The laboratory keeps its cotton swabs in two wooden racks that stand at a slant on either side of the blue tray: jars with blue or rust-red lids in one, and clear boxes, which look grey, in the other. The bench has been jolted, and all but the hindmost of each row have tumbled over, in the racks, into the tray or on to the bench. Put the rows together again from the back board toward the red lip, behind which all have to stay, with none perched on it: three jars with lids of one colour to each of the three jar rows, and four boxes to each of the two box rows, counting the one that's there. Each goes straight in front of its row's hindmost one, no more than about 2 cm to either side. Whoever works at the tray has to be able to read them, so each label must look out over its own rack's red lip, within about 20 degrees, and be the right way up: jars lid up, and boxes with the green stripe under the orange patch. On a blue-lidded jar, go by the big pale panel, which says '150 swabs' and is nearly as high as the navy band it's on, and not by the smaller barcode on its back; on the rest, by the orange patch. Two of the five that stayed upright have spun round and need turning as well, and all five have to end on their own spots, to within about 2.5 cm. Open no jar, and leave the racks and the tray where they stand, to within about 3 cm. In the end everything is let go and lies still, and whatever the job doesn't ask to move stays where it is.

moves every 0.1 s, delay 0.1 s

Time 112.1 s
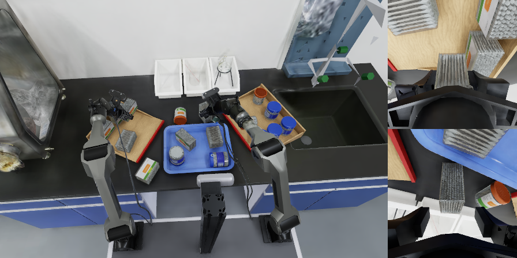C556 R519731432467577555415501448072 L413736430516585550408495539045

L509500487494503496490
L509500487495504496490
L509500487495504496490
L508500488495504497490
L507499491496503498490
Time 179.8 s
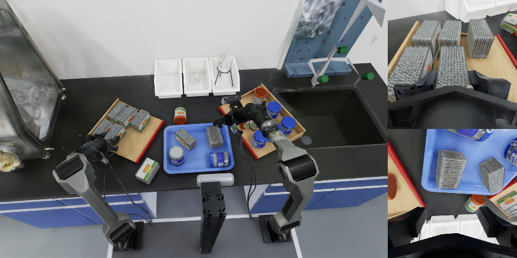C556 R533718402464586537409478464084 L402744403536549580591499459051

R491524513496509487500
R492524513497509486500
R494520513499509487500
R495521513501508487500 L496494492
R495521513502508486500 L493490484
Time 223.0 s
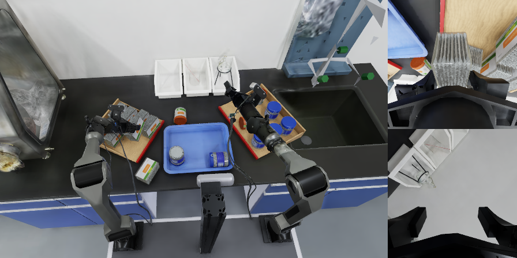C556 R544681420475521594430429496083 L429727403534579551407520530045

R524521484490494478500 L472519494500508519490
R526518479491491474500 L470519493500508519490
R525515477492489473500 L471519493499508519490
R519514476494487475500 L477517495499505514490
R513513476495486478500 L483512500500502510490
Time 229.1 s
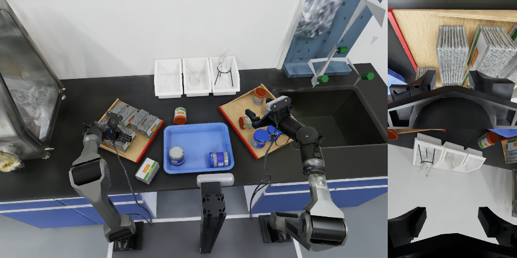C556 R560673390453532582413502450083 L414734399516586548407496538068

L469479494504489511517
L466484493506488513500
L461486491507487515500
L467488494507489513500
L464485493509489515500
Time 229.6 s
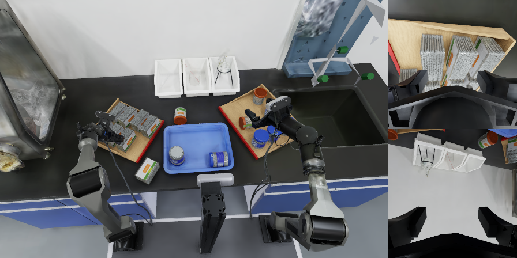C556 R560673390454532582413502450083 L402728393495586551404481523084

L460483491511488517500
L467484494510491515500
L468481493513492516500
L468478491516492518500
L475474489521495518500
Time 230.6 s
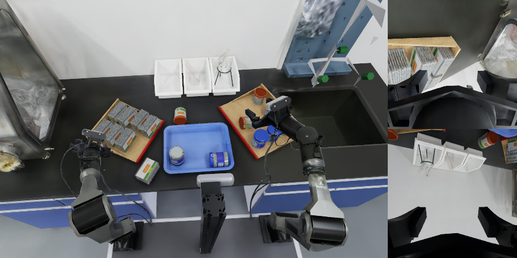C556 R560673390454532582413502450083 L391719377464555575414450496084

L546494497512521496500
L546501495508520493500
L545506492505518492500
L546511489502518490500
L535509493501514492500
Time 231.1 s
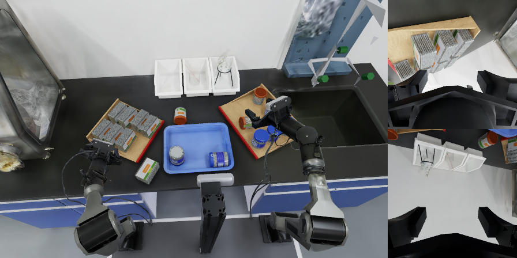C556 R560673390454532582413502450083 L406719373484548586411455509084

L534512491499513491500
L535516488497513490500
L539521484495514488500
L533517488496511490500
L532519486495510489500
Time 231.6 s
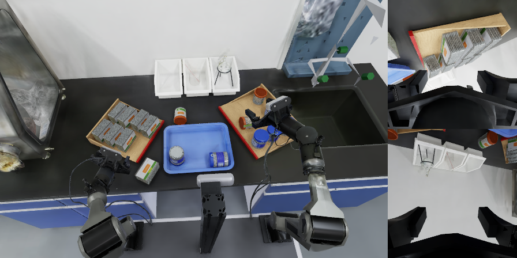C556 R560673390454532582413502450083 L418725367501551586409464523084

L532522483493510488500
L535525479491511487500
L528519485493509489500
L527520484492508488500
L526520484491507488500
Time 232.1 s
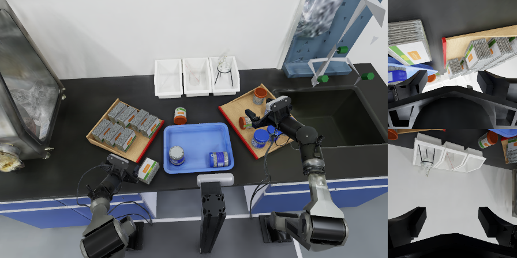C556 R560673390454532582413502450083 L429732360516556581409476534084

L526521482491507488500
L524519484491507489500
L518513489493505491500
L516511491494504491500
L515512491494504491500
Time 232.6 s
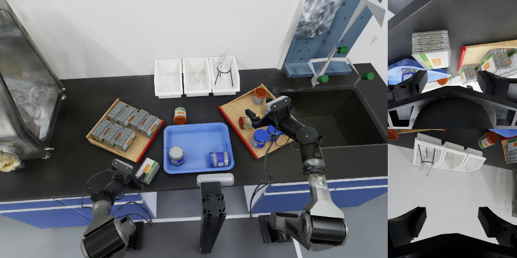C556 R560673390454532582413502450083 L435737354525561575410487541084

L516511491494504491500
L515511491493504491500
L514511492493503492500
L514511492493503492500
L514511492493503492500
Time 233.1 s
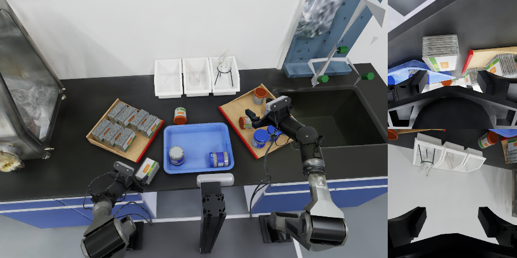C556 R560673390454532582413502450083 L438739352528562573410492542084

L514511492494504492500
L513509494495504492500
L511507495495504493500
L510506496496503494500
L509506497496503495500
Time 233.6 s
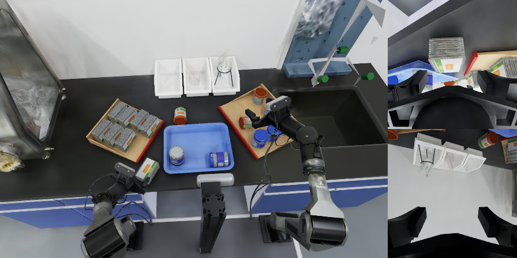C556 R560673390454532582413502450083 L439740350531563572410494543084

L509506497496502494500
L508506498496502494500
L507504498497502495500
L505502499498501497500
L503501500
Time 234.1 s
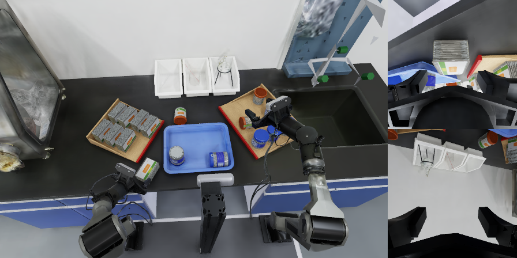C556 R560673390454532582413502450083 L441742350534563569410499545084

hold
hold
hold
hold
hold
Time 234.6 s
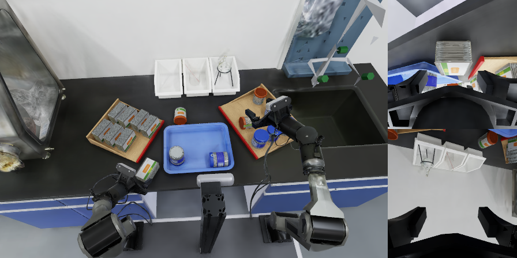C556 R560673390454532582413502450083 L442742350535564569411501545084

hold
hold
L501503505
L503507509
L504510513
L505512515502500501500
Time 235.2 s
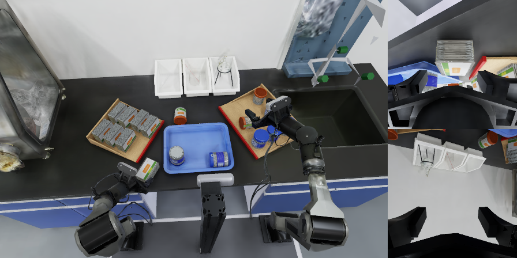C556 R560673390454532582413502450083 L443744352536564568411503545084

L505512515
L506511515
L506510513
L507508513503501501500
L507505514504501501500
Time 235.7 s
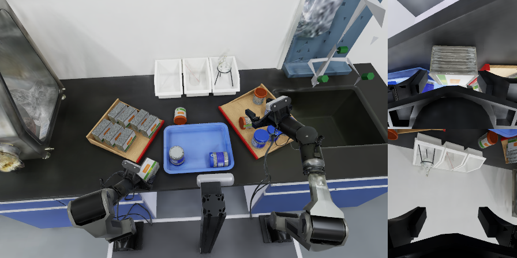C556 R560673390454532582413502450083 L445751357534565567410504543084

L507502515505502501500
L507498514506503501500
L508495512506504501500
L507492510506504500500
L507490508506504500500
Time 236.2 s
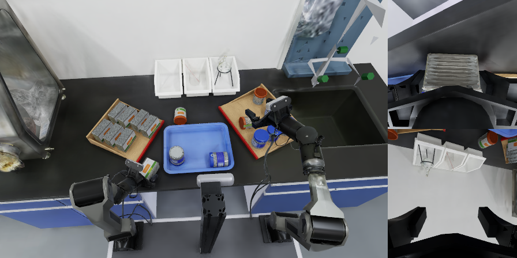C556 R560673390454532582413502450083 L445755360532567567409503541084

L506490507506504500500
L506490506506504500500
L506490506506504500500
L506489506506504500500
L505491505505504500467
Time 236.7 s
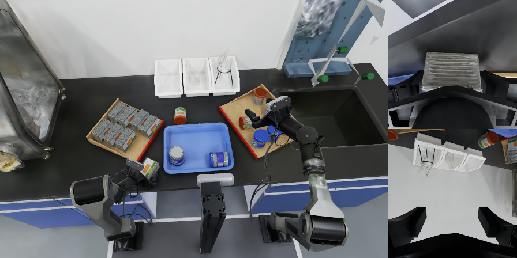C556 R560673390454532582413502450083 L446754360533566568409502542084

L503493503504503500467
L502495501503502500481
L501496501502501500484
L500497501501500500484
L500499500500500500484
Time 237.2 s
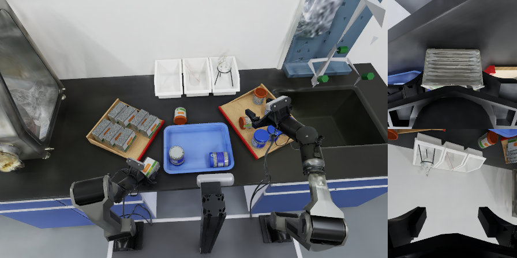C556 R560673390454532582413502450083 L447753361535563569411501545068

hold
hold
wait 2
L500493500
L500486500
L499476502500499499490
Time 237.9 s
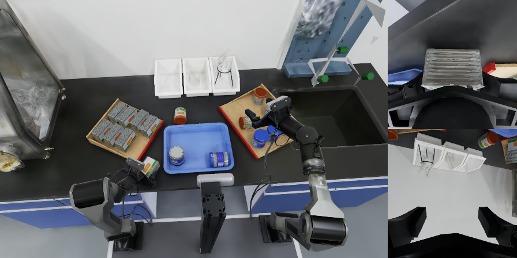C556 R560673390454532582413502450083 L447751362535563570411500545068

L499470503500499499490
L493460514504494499490
L486454525507490499490
L486468521505490499490
L491486511502493499490
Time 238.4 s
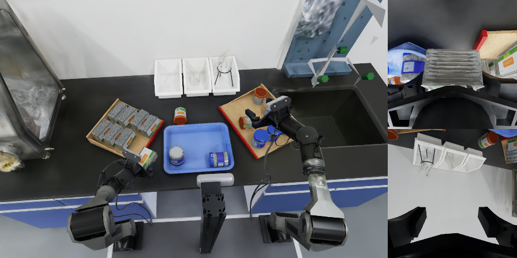C556 R560673390454532582413502450084 L446735367533557576409497542068

L494499503499496500490
L495502502498497500490
L495502502498496500490
L495502502499496500490
L496501502499497500490
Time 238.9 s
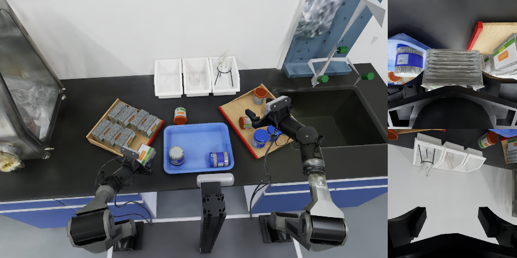C556 R560673390454532582413502450084 L445733368531556577408498539068

L498500502
hold
hold
hold
L496489509503497499490
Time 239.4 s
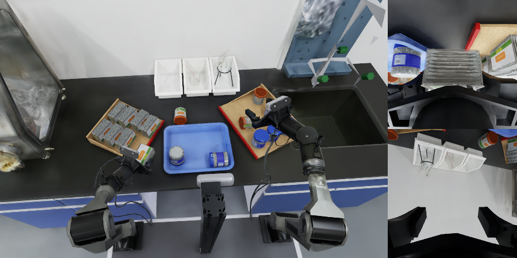C556 R560673390454532582413502450084 L444733368530556577407497538068

L493477517506494498490
L489462525509490496490
L486453530511488494490
L484448533511485491490
L482446535510483488490
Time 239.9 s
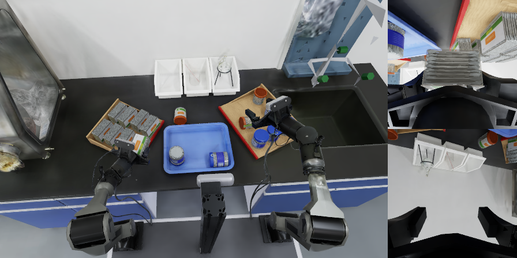C556 R560673390454532582413502450084 L439720379521546586403498525068

L483451533507482485490
L484457531505482483490
L486469528502483482490
L488478527499484481490
L490485524497486481490
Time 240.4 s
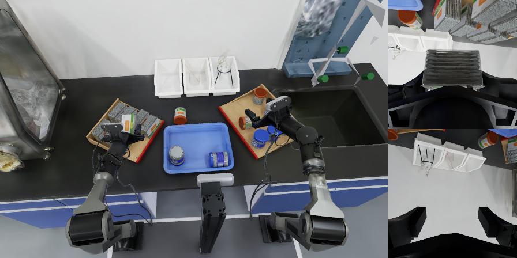C556 R560673390454532582413502450084 L432704391507536593401517501068

L493489522497487481490
L496493520496487481490
L498495519496488482490
L500497517495488482490
L501499516495489482490
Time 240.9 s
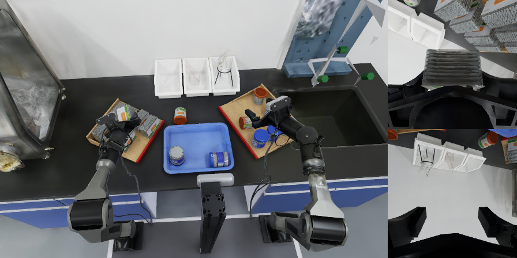C556 R560673390454532582413502450084 L429703401497543590414546476068

L504500515494490482490
L506500514494490482490
L509500513494491482490
L510500513494492483490
L513499513495493483490
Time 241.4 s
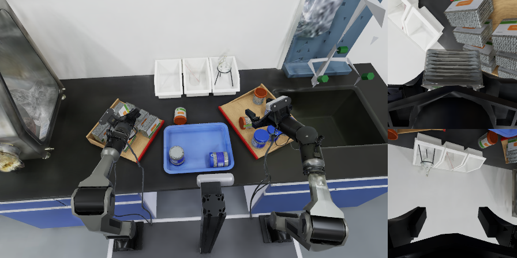C556 R560673390454532582413502450084 L431708406495555584439565454068

L514498513495493484490
L517497512495493483490
L519496511495492483490
L521495510495493482490
L522495510495493482490
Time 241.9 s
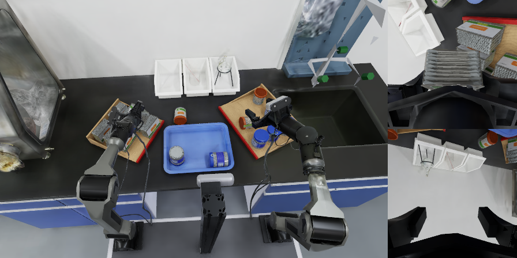C556 R560673390454532582413502450084 L438713411500565576463571440068

L525494509495493482490
L527493508494493482490
L529493507493494482490
L531493506493494482490
L533493504492495482490
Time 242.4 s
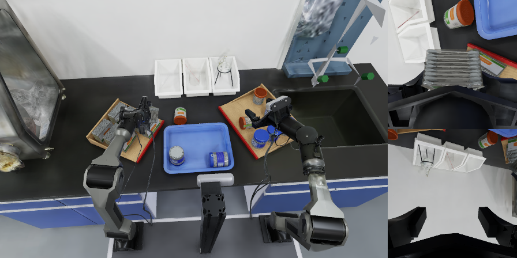C556 R560673390454532582413502450084 L452717415513573566494568427068

L535493503491495481490
L536493500490496481490
L537493498490496482490
L539495496488497482490
L540495494487498482490
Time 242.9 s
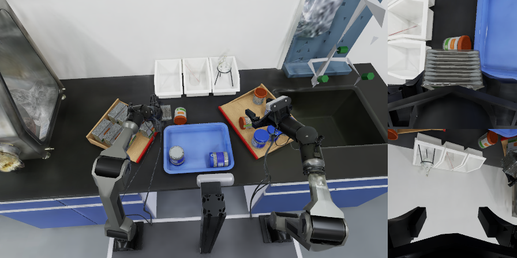C556 R560673390454532582413502450084 L467720417528578556515554417068

L540497490486498483490
L540498487485499483490
L526493489490499489490
L526494487489500489490
L528496485487500488490
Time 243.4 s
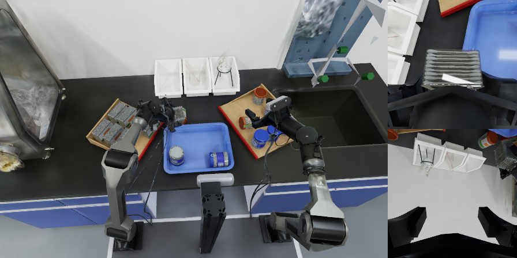C556 R560673390454532582413502450084 L483726415544580540529530409068

L523493486490500490490
L522496484490500491490
L520496484490501492490
L520496484490501492490
L516493484492501493490
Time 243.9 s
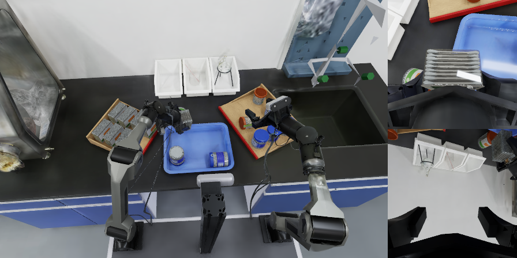C556 R560673390454532582413502450084 L491731413552580530533514406068

L512492486494501494490
L509491488496501495490
L507492488496502496490
L506491488497502496490
L506491488497502497490
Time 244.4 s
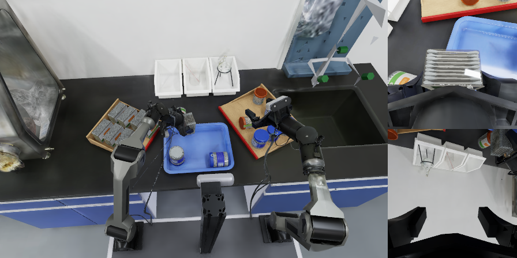C556 R560673390454532582413502450084 L496736411556579525534505406068

L506490488497502497490
L506491488497502497490
L505489488498502497490
L504486489499502497490
L503484490499502497490
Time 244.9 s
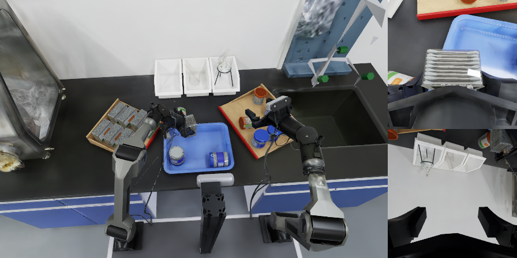C556 R560673390454532582413502450084 L497739411557579522534502406068

L502483490500502498490
L502483491
L502483491
L502484492
L501487493
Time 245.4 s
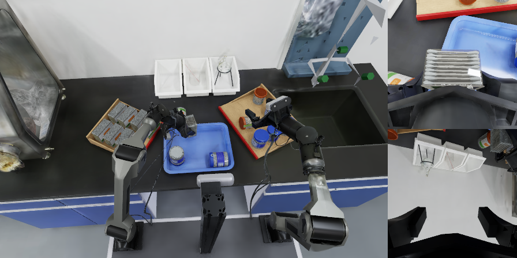C556 R560673390454532582413502450084 L497737410558578523534502406068

L501492495
L500497497
hold
hold
hold
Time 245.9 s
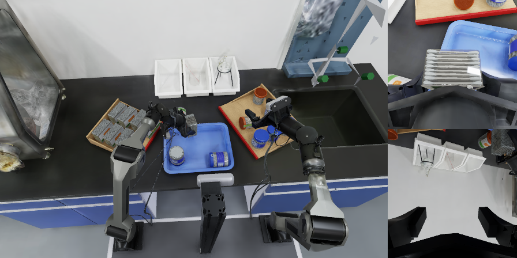C556 R560673390454532582413502450084 L498735409559578522533501406068

hold
L500509500500500499490
L500517500500500498490
L500522501
L499524504501499497490
L497525506
L497524505
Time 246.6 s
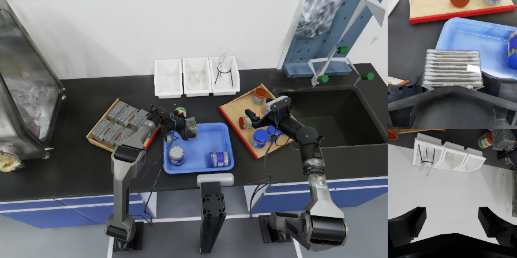C556 R560673390454532582413502450084 L499740407562576520531501405068

L497520505
L496517505
L496512504
L496509503
L496509504
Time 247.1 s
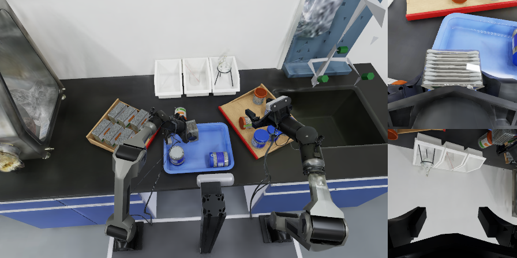C556 R560673390454532582413502450084 L499744407563575521530501405068

L496508504
L496508504500498501517
L495508504499498501517
L496508503499498501511
L497506502
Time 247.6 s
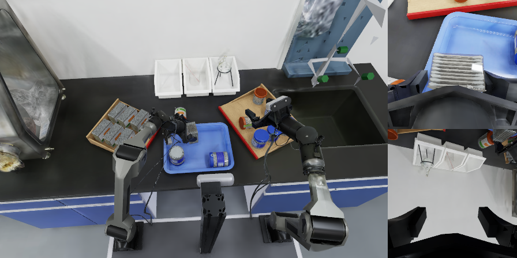C556 R560673390454532582413502450084 L499745407562575521531501405084

L497503502
L497502501
L498501501
L498501501
L498501501
hold
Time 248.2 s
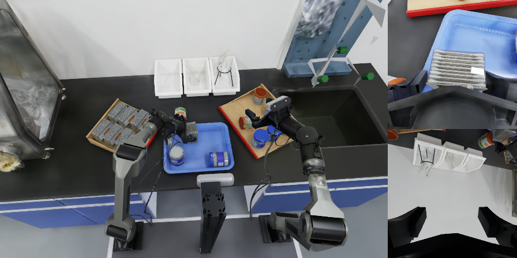C556 R560673390454532582413502450084 L499746408562576521532500405084

L493493499
L487486496
L478475492
L473463490
L474451487504505503489
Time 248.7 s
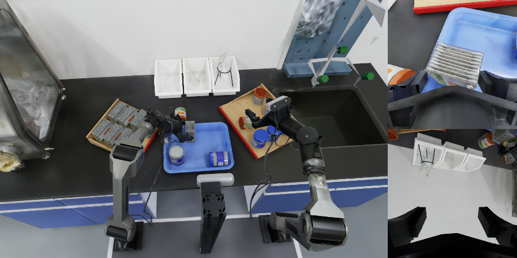C556 R560673390454532582413502450084 L491741408561576524535501406084

L476444485507508505489
L490451488511511509494
L502459493514513512500
L510471496515514515500
L515479495514515517500
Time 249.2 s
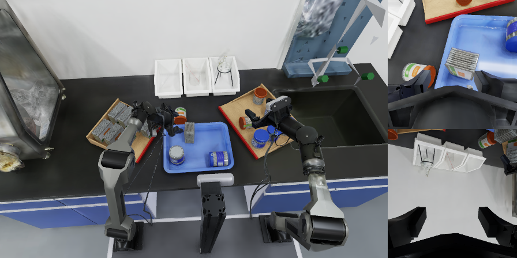C556 R560673390454532582413502450084 L484725407555578528526516405073

L516486493513516519500
L514490493513515520500
L511495493513515521500
L510498493512514521500
L508499494512514522500
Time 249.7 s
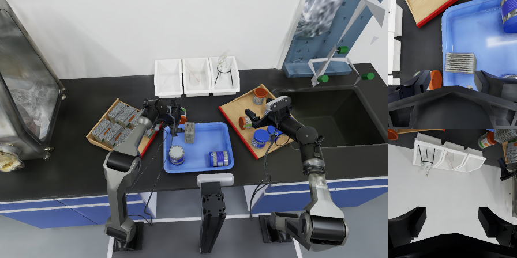C556 R560673390454532582413502450084 L489723405540587530501532405073

L506500494512514522500
L505500495513514523500
L504500497513514523500
L504498498514514523500
L503496499514514523500
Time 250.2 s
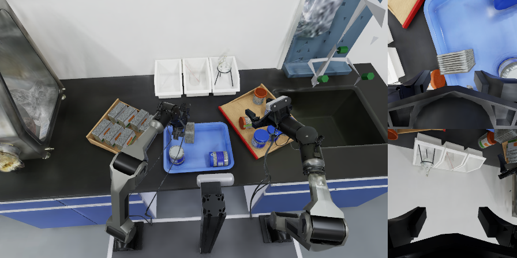C556 R560673390454532582413502450084 L491725402519592535472539412073

L503494501515514523500
L503493502515514523500
L502493502514513521500
L502492503513512520500
L500493503510509515500
